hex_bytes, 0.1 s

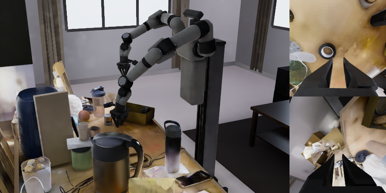R -141 633 2169, 0 100 -1, -36 -1 -93, 21. L -142 768 1648, -9 99 8, 62 0 78, 29. Camera 845, 0 34 94, 100 0 0

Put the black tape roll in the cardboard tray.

800800800800800800C417F77D780F7FC7F9805ACC
